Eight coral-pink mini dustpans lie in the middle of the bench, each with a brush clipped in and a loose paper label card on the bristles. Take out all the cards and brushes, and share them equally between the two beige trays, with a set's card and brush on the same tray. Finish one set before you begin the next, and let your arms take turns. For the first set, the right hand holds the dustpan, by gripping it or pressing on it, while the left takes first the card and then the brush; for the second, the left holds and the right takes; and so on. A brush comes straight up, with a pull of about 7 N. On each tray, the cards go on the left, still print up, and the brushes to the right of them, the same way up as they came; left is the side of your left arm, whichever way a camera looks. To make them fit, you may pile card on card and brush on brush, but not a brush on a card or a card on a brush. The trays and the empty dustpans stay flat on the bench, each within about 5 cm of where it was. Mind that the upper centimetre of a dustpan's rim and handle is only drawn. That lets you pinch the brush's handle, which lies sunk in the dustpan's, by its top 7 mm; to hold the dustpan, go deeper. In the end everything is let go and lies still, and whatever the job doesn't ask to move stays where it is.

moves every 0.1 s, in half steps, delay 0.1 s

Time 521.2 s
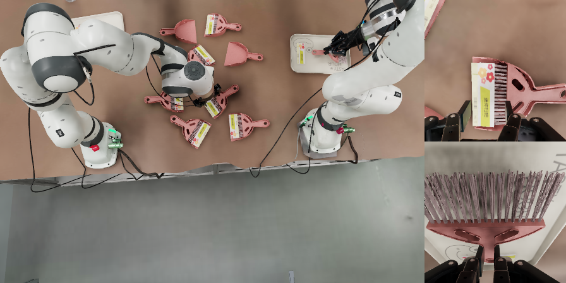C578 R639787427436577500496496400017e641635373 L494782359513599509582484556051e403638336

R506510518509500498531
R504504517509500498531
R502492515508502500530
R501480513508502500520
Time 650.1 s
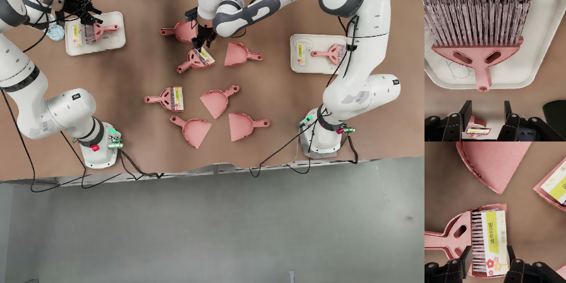C578 R485781428488599490579516559050e598667401 L358771467564576516480497598048e343645367

L493472480491500502500
L491476477491498502500
L491478479493498502500
L491482479493498502500
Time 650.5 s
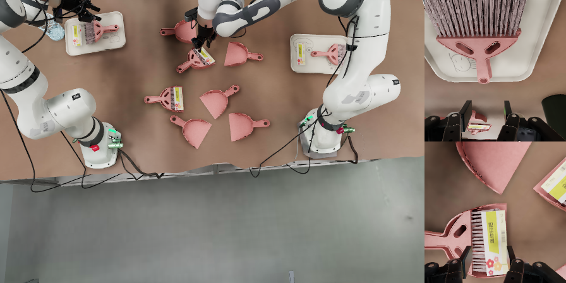C578 R485781428488599490579516559050e598667401 L358766467564575516480497598048e344643365

L491484477491498502500
L492484475491500502500
L492488475491500502500
L491492477493498502500
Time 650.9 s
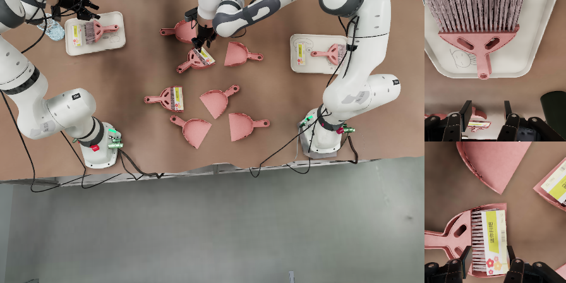C578 R486781428488599490579516559050e598666401 L358764467564575515480497598048e345643364

L491498479493498502500
L493502478491498504500
L493504478491498502500
L493504478491498502500
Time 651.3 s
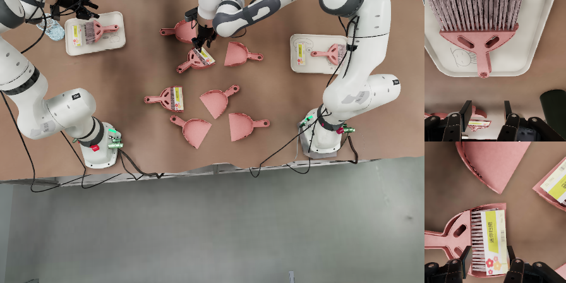C578 R486781428488599490579516559050e598666401 L358763467564575515480497598048e345642364

L494502482493500502500
L495500486
L498498493
hold
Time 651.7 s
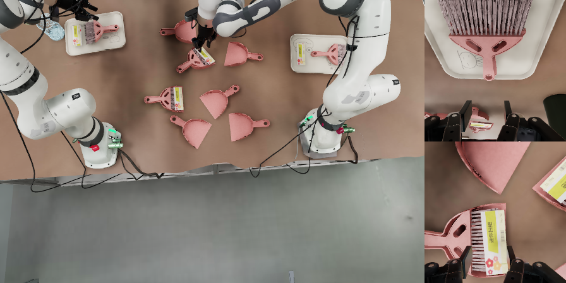C578 R486781428488599490579516559050e598666401 L357763464563576513480500598048e345642363

hold
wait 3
L515506498501506502500e506500501
L549516488506526510500e519498505
L600530472513554522500e542494507
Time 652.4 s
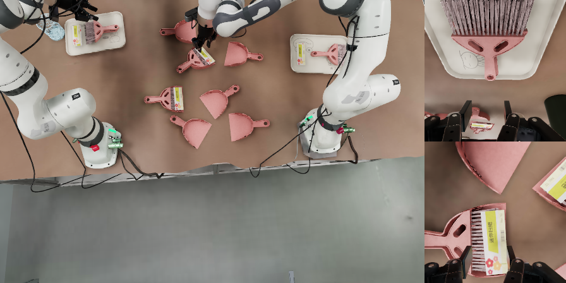C578 R486781428488599490579516559050e598666401 L357763464563577512481500598048e346641363

L656544453525588531500e566490507
L701554434535620540500e592486503
L728558414547648543500e609484495
L740556394553670542500e618480483
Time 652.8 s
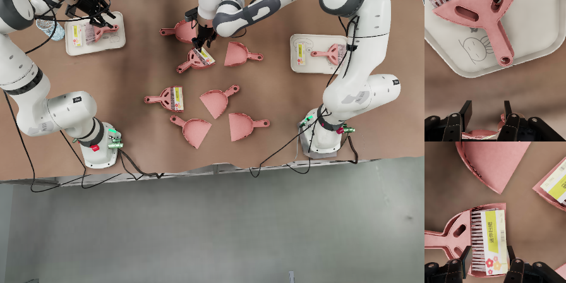C578 R486781428488599490579516559050e598666401 L380770455552585492527493596048e354641364

L741548380559686536500e620478467
L734538368559696527500e615478453
L721528356557698519500e606478442
L703520352550694513500e591480435
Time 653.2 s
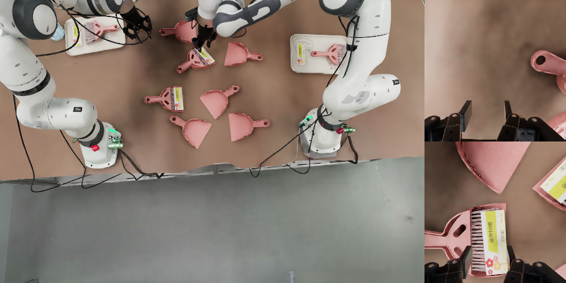C578 R486781428488599490579516559050e598666401 L419777436519596481595487530048e372638361

L680514352544680507500e575482432
L650508365536660503500e557484438
L615504389529630499500e540486448
L573500426519592499500e524490463
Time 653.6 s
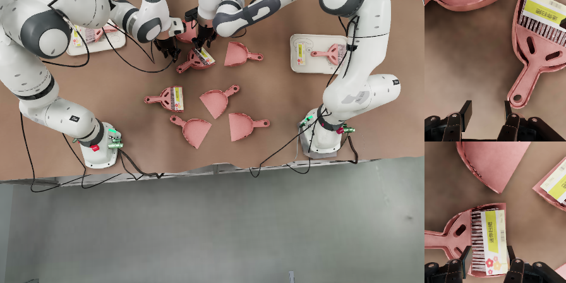C578 R486781428488599490579516559050e598666401 L450780409499600495577497436048e385636352

L536498466511554497500e510494478
L514498495507528496500
L504498509505514495500
L503500511503508495500
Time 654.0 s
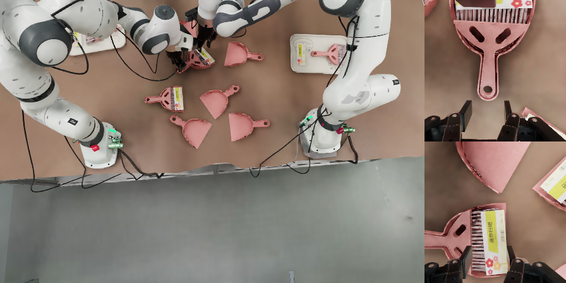C578 R486781428488599490579516559050e598666401 L454780404497600498562500422048e387635349

L506500508503506495500
L509500506503506495500
L507500504503504495500
L506500501
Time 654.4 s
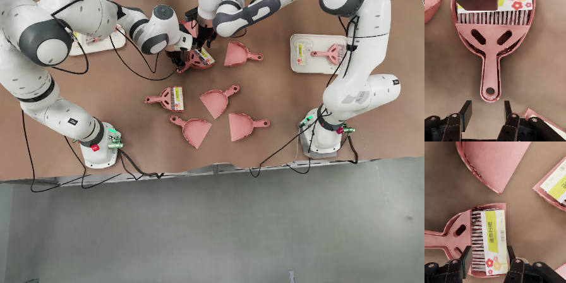C578 R486781428488599490579516559050e598666401 L454780405499600500560500420048e387635349

hold
hold
hold
hold
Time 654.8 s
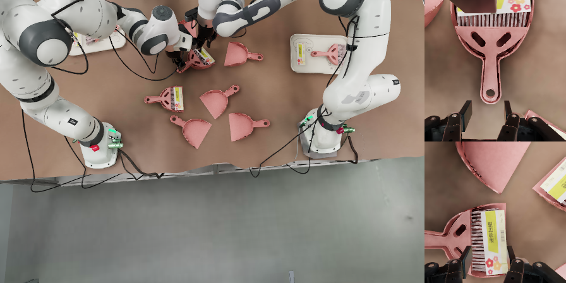C578 R486781428488599490579516559050e598666401 L454780405500600501559500420048e387635349

hold
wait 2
R500514498500498500500 L500516498
R503528497500494500500 L500532498498500500500
R505542495500492500500 L500548498
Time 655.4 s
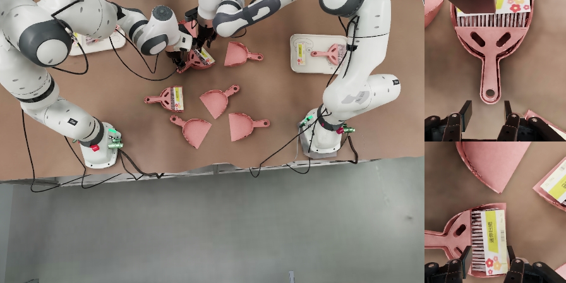C578 R486781428488599490579515560050e598667401 L454781405500600501559501420048e387635349

R505548497500490502500 L502558500
R502550500501490502500 L505560503
R497542503501494502500 L507550506
R495534505503496503500 L509544506
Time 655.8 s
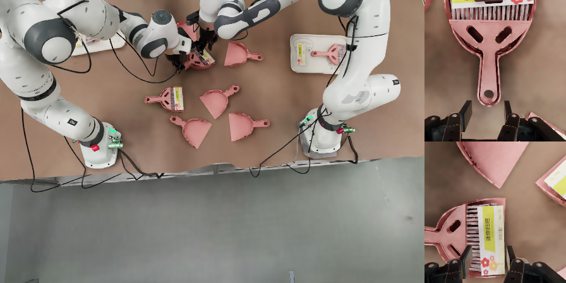C578 R488786427489599489577516562050e598668402 L453786404501600500559499420048e389637351

R492526506 L509536506
R492524506504496501500 L510534509
R494522507504496501500 L510534509
R494522507504496501500 L510532509
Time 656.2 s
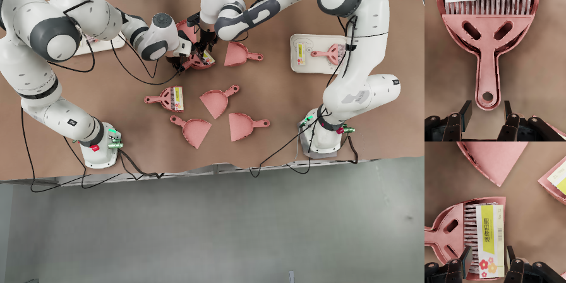C578 R488787426488599488576517563050e598669402 L453789404501600500559499419048e390638354

R494520509 L510532509
R492520508 L512532509
R492518508 L512528509
R492518508 L512524509
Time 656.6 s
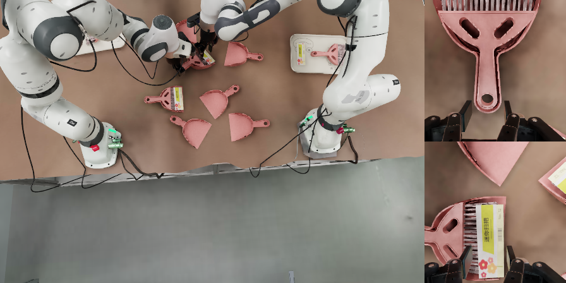C578 R488788426489599488576516563050e598669402 L453792404501600500558499419048e391639355

R492516506 L514518510
R492512506 L514516512
R492506506 L514514512
R493500504 L512514509
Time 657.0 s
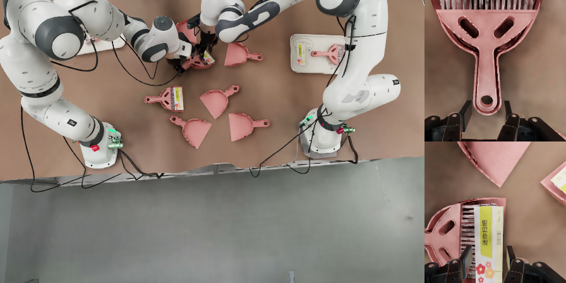C578 R488790427488599489574516565050e598670403 L453792404501600500559500419048e391640356

R495498503 L509512506
R498496501 L505508503
hold
hold
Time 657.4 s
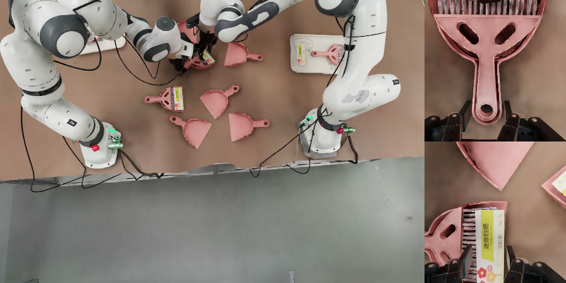C578 R487790427488599489575516564050e597671403 L454795405500600500559500420048e393642358

R504500499 L496496499
R504500499 L497494497
R504500499 L497496497
L497496497
L497496497
L497496497
L497496497
L497496497
R502506499 L497496497
R502512499 L497496497
R502516499 L497496497
R500516498 L495496497
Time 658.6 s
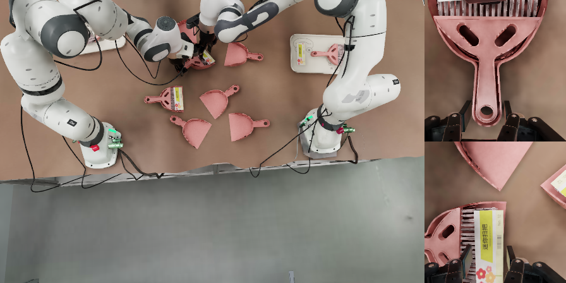C578 R487791427488599490575516564050e597671403 L455795406500600500559500420048e393642358

R497516497 L495496497500502502460
R495516497 L497498497500502502460
R495514497 L497498497500502502460
R492510498 L499500498500500502466
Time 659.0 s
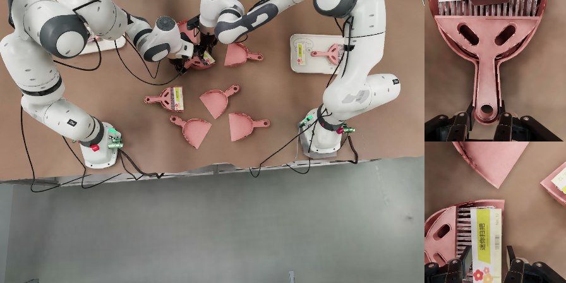C578 R488793427489599490575515565050e596672403 L454794405500600500559500419024e393642358

R492508500 L498500500500500502476
R492508500 L498500500500500502476
R494508500 L498500500500500502476
R494508500
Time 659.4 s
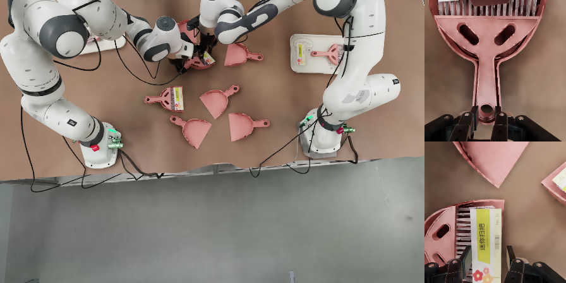C578 R488793427489599490575515565050e596672403 L454794405500600500559500419024e393641357

R494506500
R494506500
R493504502
R495502503
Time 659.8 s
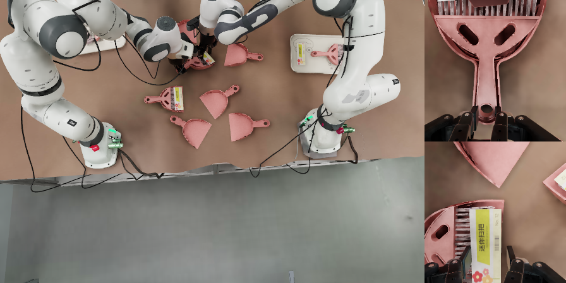C578 R487793427489599490575515564050e596672404 L454794405499600500559500419024e393641357

R498502501
hold
hold
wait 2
R500500500500500500460 L503500503
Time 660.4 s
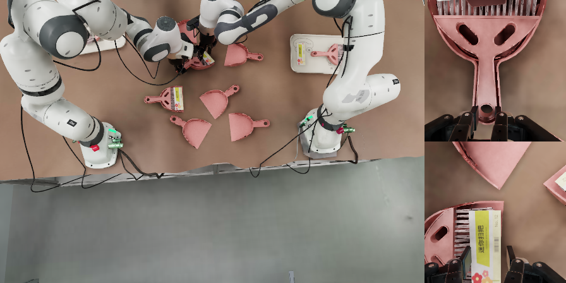C578 R487794427488599490575516564050e596673404 L454794405499600500559500419024e393641357

R500500500500500500460 L503500503
R500500498500500500460 L503500503
R502500499500500498460 L503500503
R502500499500500498461 L503500503
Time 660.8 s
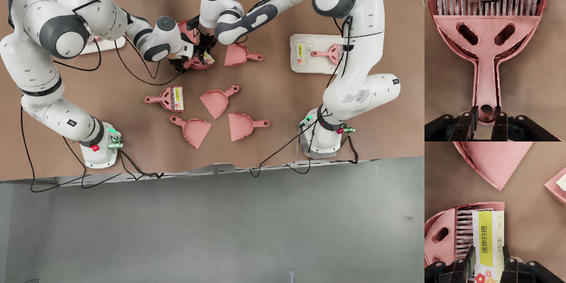C578 R486793427488599490575516564039e596673404 L454794405499600500559500419024e393641357

R504500499500500498461 L503500503
R504480499 L503500503
R502462499 L503500503
R504432499
R506404500
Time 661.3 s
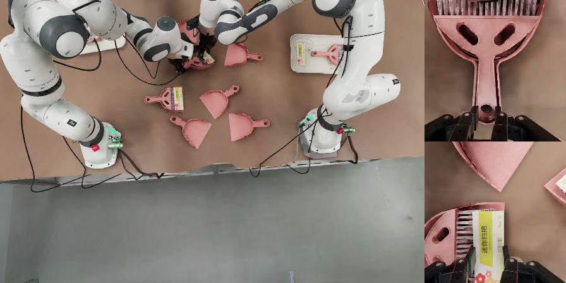C578 R486792428487599490575516564039e597672404 L454794405499600500559500419024e393641357

R525400515499506496490
R544408528498512493490 L500504498
R568432540498518491490 L497506495
R584454544497522489490 L495506495
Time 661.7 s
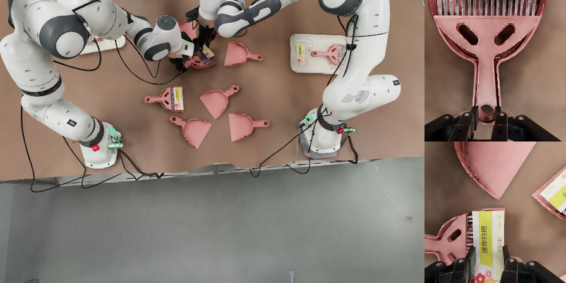C578 R487783432486599492577516562039e600669403 L455793406500600500559501419024e393641357

R595470539497522489490 L495506495
R601478532495522488490 L497506495
R605478527496522491490 L497504497
R608478521496522491490
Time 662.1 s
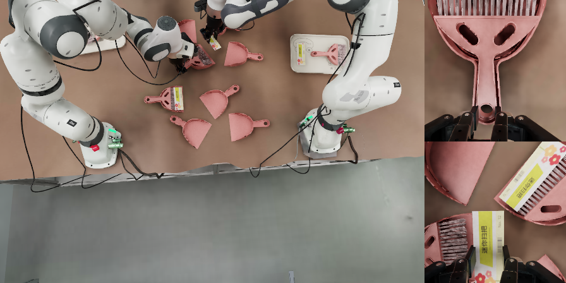C578 R497781441488599493584514553039e605666403 L454794405499600500559500419024e393642357

R611476518498520491490
R610474514498520491490
R610474507500520492490
R609474501500520494490
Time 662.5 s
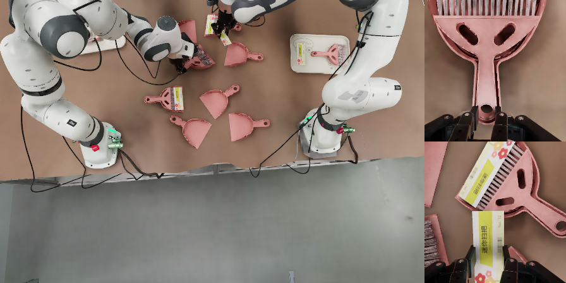C578 R513781448492599493590510543039e613661402 L454794405499600500559500419024e393642357

R609474493501518496490
R611476487501518496490
R611476479501518496490
R612476473501518496490
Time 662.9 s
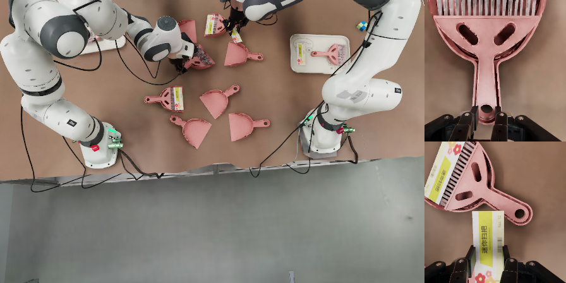C578 R526781451493600495593508536039e620657400 L454794405499600500559500419024e393642357

R612476467501516496490
R612476465501516496490
R611476462501516496490
R611478462501516496490
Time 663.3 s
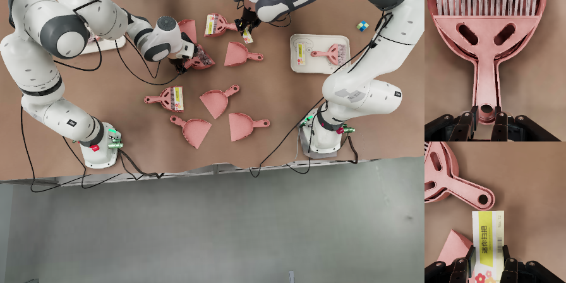C578 R542780449494600495596507528039e627650394 L454794405499600500559500419024e393642357

R611480460501516494490
R611480460501514494490
R610482458503514495490
R610482458503514495490
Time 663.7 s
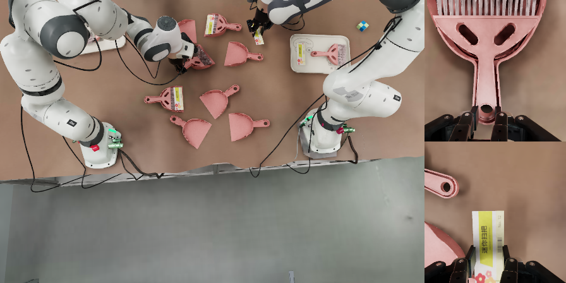C578 R554780447495600495598506521039e632644388 L454794405499600500559500419024e393642357

R612484458503512495490e513442410
R614484459503512495490e505444408
R614486459503512495490
R614490459503510495490
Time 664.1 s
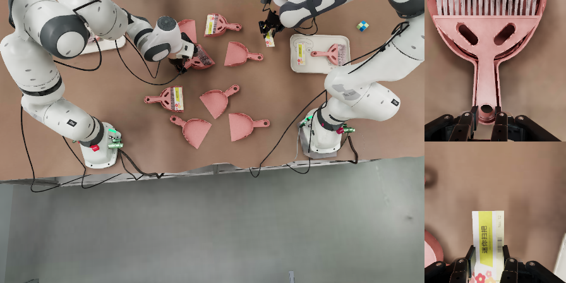C578 R568779444495600497599505513039e636639380 L454794405499600500559500419024e393642357

R614492457504510493490
R614494457504510491490
R616494457504510491490
R618498458505510489490
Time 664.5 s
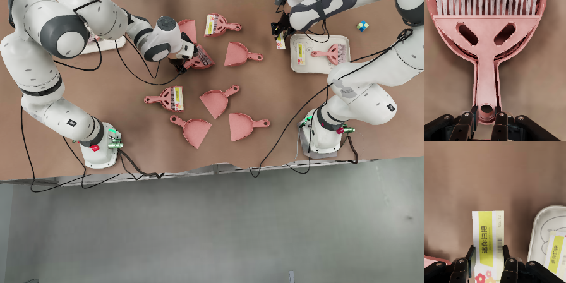C578 R582778440494600497600507507039e637634370 L454794405499600500559500419024e393642357

R624502459505510487490
R629510457504512484490e500480436
R631522455502512486490e532490455
R625524454501514490490
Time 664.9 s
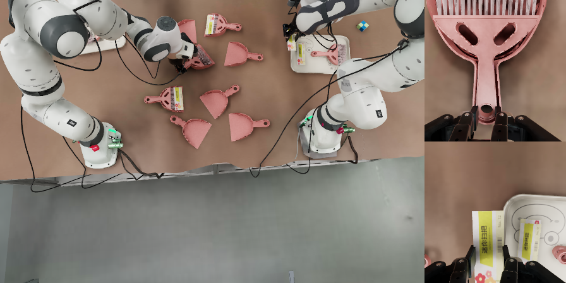C578 R596776436497600500600503502039e634629359 L454794405499600500559500419024e393642358

R590542461500512498490
R554558468500508502490
R525566475
R512566485e489516559
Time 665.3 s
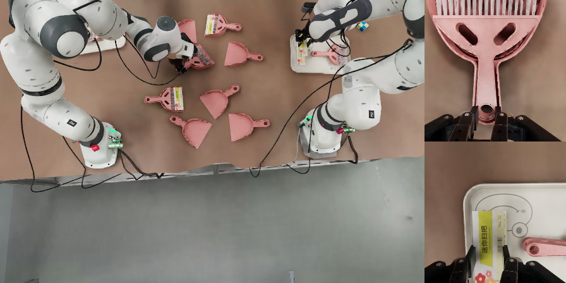C578 R610781432498600500600502495039e639629358 L454794405499600500559500419024e393642358

R512554493501500494490e494516554
R515544498502500492490e503516546
R511530497
R504516499
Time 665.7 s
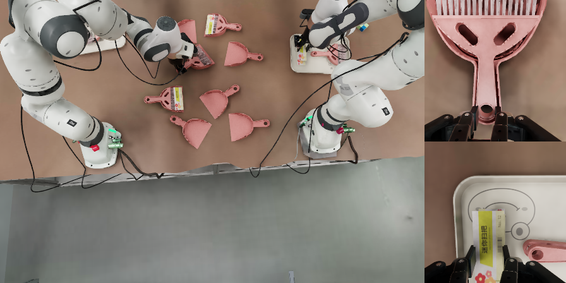C578 R611788430500600500600500496039e638631364 L454794405499600500559500419024e393642358

R501506502500502500514
R503502503502500500511
R503500503502500500511
hold
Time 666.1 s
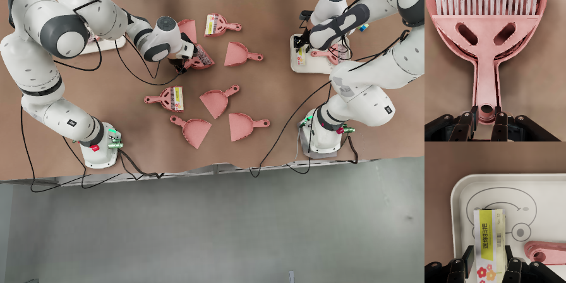C578 R611790430500600500600500496048e639632366 L454794405499600500559500419024e393642358

hold
hold
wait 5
R501488496
R501476496
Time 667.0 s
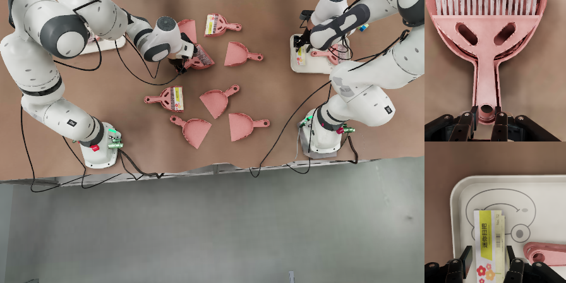C578 R611790431500600500600500496050e639632366 L454794405499600500559500419024e393642358

R503448497
R511430497
R522424493498498493500e531480413
R526440486496500493500e539488429
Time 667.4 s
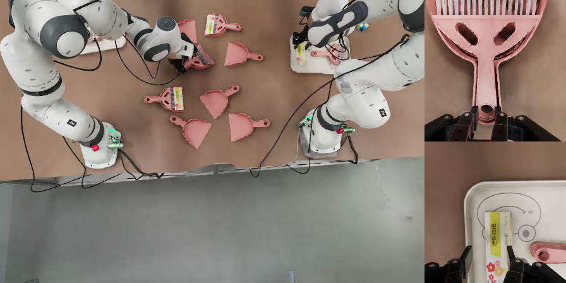C578 R608784432497600502600503496050e639630360 L454794405499600500559500419024e393642358

R523436489495500495500e563494431
R517434496e576500437
R508436500
R503444503
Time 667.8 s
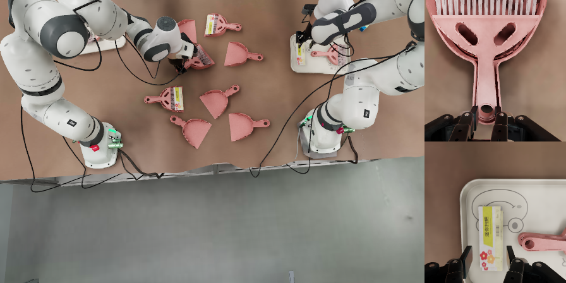C578 R611778430501600501600499496050e643629353 L454794405499600500559500419024e393642358

R501450504
R501456502
R503462503
R505464503
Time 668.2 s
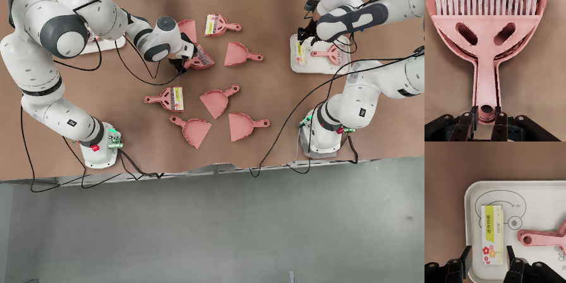C578 R610774430499600501600501496050e649630349 L454794405499600500559500419024e393642358

R507464504
R507468504
R507472504
R510478502
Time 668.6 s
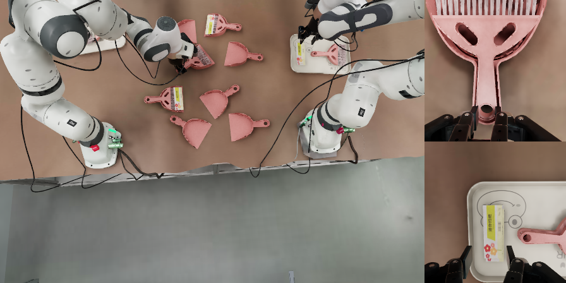C578 R610771430499600501600501496050e652630347 L454794405499600500559500419024e393642358

R510480502
R510482502
R510482502
R507484504
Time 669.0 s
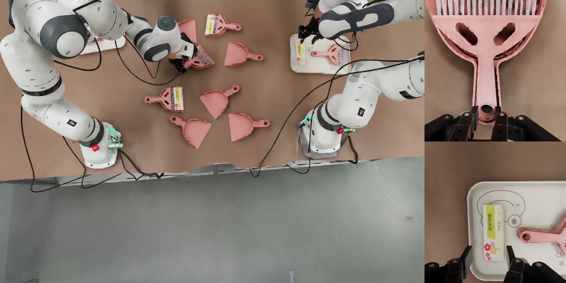C578 R610770430499600501600501496050e653630346 L454794405499600500559500419024e393642357

R505490503
R504496501
hold
hold
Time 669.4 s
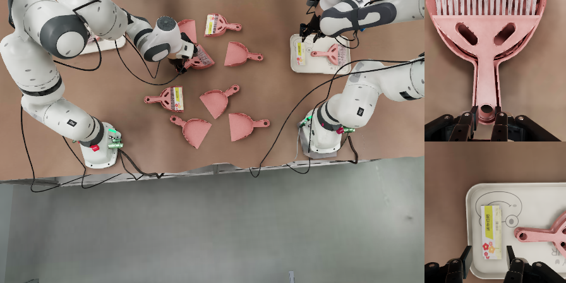C578 R611768430500600500600500495050e654631345 L454794405499600500559500419024e393642357

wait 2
R496500501e497500503
R488498505500502502500e499500506
R479494511501504504500e501502511
R462488519500506508500e504504517
R444484527501508513500e508506525
R428480533497512518500e512510534
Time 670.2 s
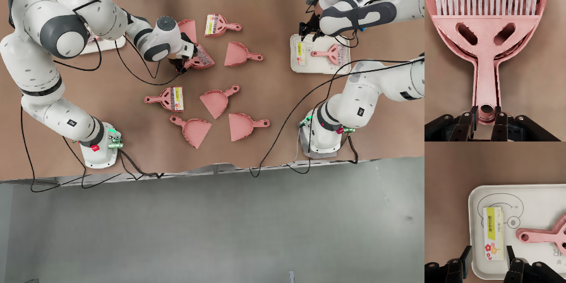C578 R609767432499600501600501494050e654631346 L454794405499600500559500419024e393642357

R414476536496516522500e512512542
R401474539495518526500e512514549
R391472540493520529500e510516556
R380470540490522531500e508518564
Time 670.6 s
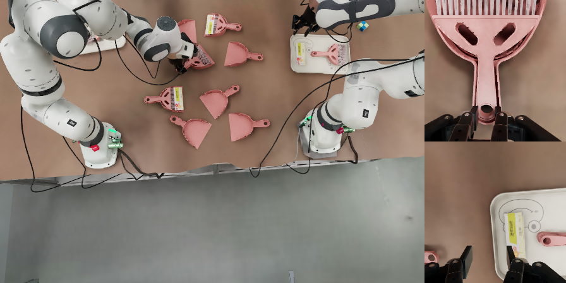C578 R598763437490600502599510488050e656632351 L454794405499600500559500419024e393642357

R372470540488522532500e504520571
R364472538486524531500e499522576
R357476536482524530500e491524582
R352480530479526532500e482526588
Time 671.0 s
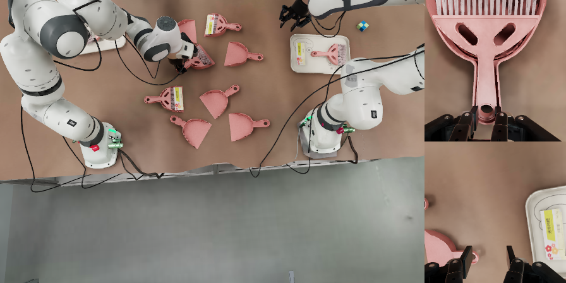C578 R578758442475597497594524476050e656635362 L454794405499600500559500419024e393642357

R347484527476526531500e472528592
R344488522474528528500e462530591
R341494517471528526500e451532593
R338502512469528523500e439534592
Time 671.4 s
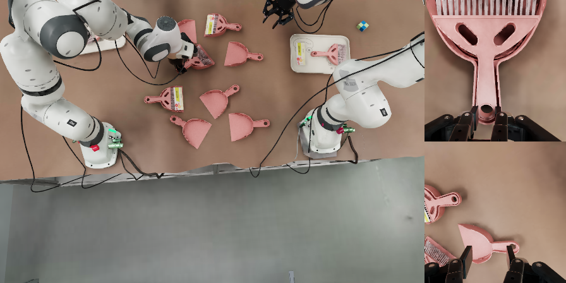C578 R559756444464593490588531464050e653639372 L454794405499600500559500419024e393642357

R337510506468528519500e428536589
R339518500467530516500e417536584
R340526494468530512500e408538578
R343532491469528509500e400538569
